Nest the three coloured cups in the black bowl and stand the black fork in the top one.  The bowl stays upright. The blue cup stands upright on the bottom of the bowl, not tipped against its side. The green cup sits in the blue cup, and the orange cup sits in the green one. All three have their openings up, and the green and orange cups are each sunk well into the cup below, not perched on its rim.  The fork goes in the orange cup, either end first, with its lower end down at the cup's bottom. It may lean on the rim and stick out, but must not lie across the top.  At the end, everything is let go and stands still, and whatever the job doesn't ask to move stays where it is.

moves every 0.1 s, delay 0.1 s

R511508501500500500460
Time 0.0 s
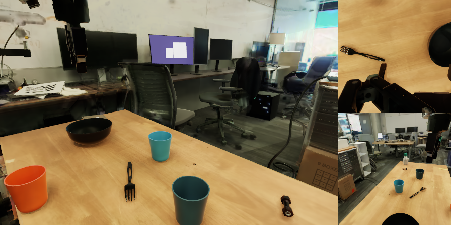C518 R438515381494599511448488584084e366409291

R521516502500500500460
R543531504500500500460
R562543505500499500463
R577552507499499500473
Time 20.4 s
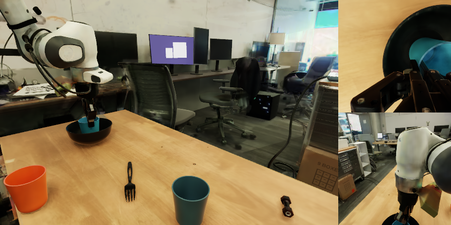C518 R423569422494599510447488584003e394425337

hold
hold
R498499500
R498499500
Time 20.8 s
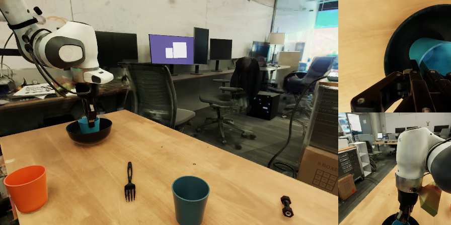C518 R424569421493599511447487584003e394425336

R498499500
hold
hold
hold
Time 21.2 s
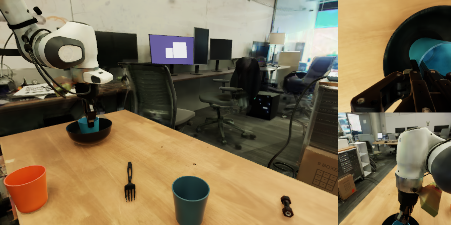C518 R423569421493599511447487584003e394425336

hold
R500499500500500499532
R500499500500500499532
R500499500500500500528
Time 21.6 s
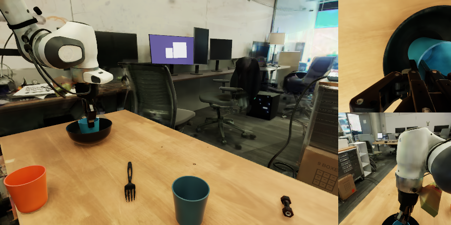C518 R423569421493599511447487584010e394425336

R500499499499500500520
R500499499499500500511
hold
hold
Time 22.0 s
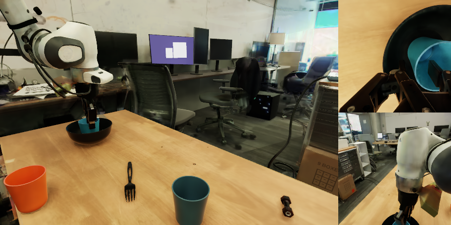C518 R423569422493599511447487584035e394425336

hold
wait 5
R500491498
R501482498
R512471488
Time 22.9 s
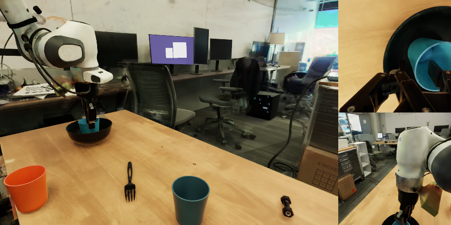C518 R423568421493599510447487584035e394424335

R523464476
R540467456
R553473439
R559483429
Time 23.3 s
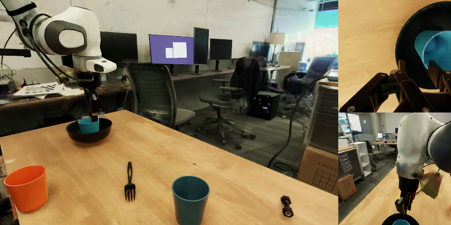C518 R430559415494599510448488584035e392420329

R560490426
R558495428
R557497430
R557499432
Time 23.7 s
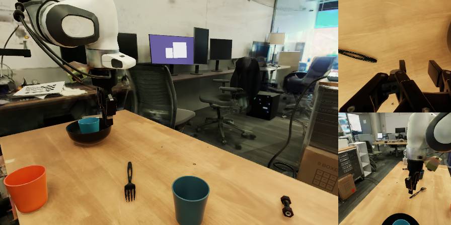C518 R450556394494599509448489585035e394417319

R557499433
R558501434
R559501435
R561502437
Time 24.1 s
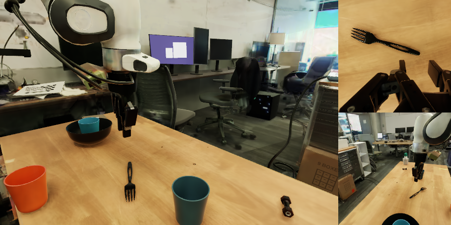C518 R468555372494599508448490585035e398416314

R564503438
R567507439
R569511440
R571514440
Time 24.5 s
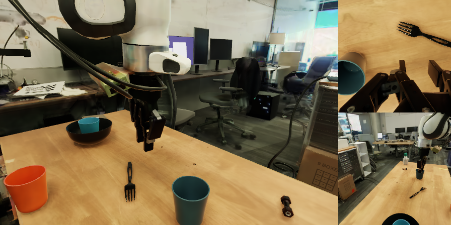C518 R486554351494599509448489585035e402417309

R571516441
R566518448
R560518455
R547519470
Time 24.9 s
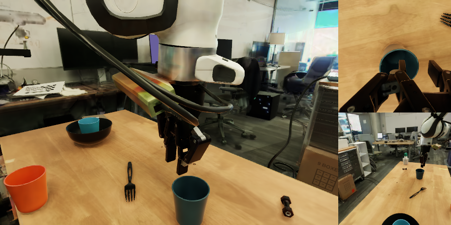C518 R503555331494599509448489585035e411421307

R537518481
R526516493
R518512499
R513510502
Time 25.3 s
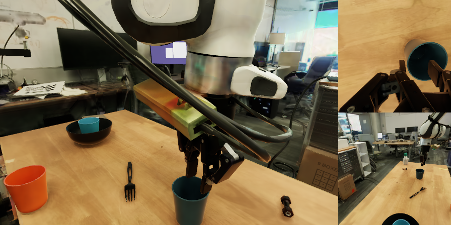C518 R511558324493599509448489585035e418425306

R511508502
R510508502
R510508502
R509508501
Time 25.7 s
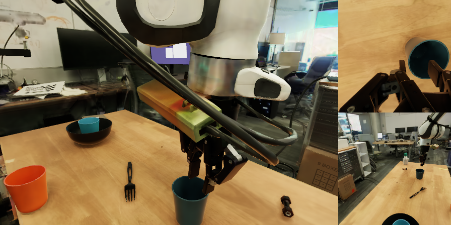C518 R512558325493599509448489584035e419426307

R506506500
R504504500
hold
hold
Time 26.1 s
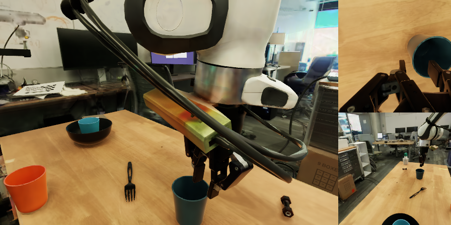C518 R514561325493599510447488584035e421428307

R499497501
R498498501
R498498501
R497498500
R498498500
R498498500
R498498500
R498498500
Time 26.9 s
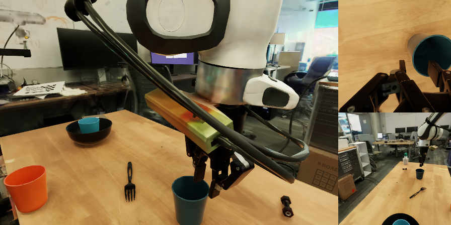C518 R515561325493599510447487584035e422429307

R496507500
R495516500
R495524500
R497529500
R501529500
R504527499
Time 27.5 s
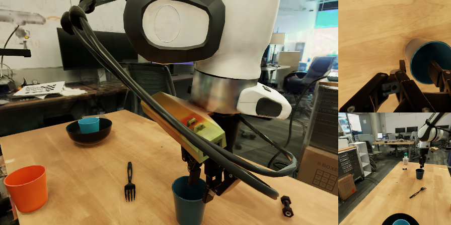C518 R512564325491599511448486584035e422429307

R505520499500500497500
R506514499500500497500
R506509499500500497500
R506507499500500497500
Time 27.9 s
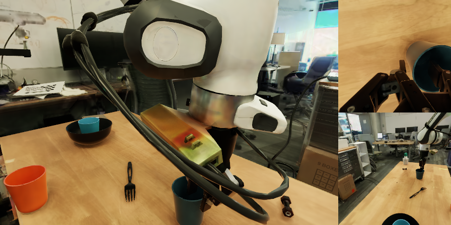C518 R512568325490599511448486584035e424431308

R506507499499500497500
R506507499499500497500
R505507499
R503506499
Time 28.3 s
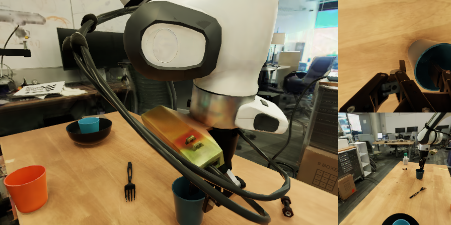C518 R513569325492599511448486584035e425431308

R501504500
hold
hold
hold
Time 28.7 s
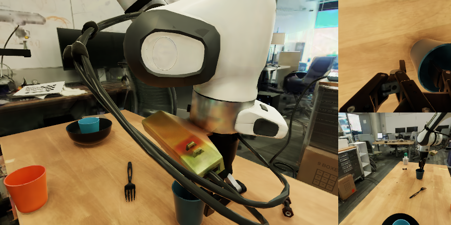C518 R513571325493599511448487584035e425432308

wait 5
R500498499
R500498499
R500498499500500500466
R500498499500500500466
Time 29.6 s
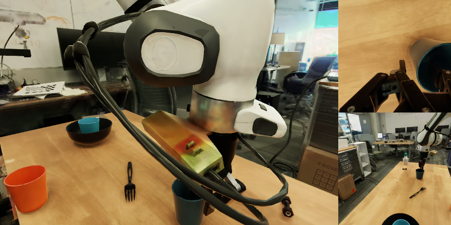C518 R513571325493599511447487584033e425432308

R500498499500500500469
R500499499500500500479
R500499499500500500488
hold
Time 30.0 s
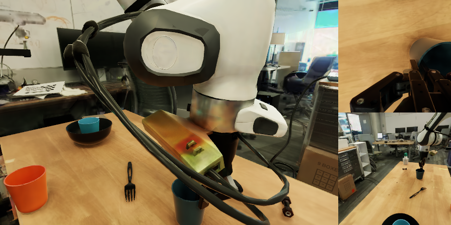C518 R513570325493599511448487584004e425432308

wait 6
R494492505
R489484511
R471475530
R454469546
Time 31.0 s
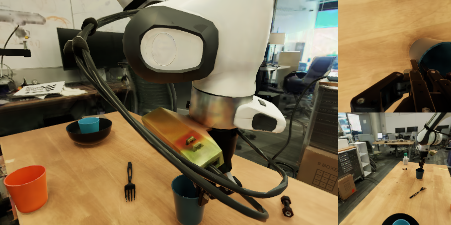C518 R513569327494599511447488584003e423431309

R439467559
R430468566
R427471567
R427474565498503499498
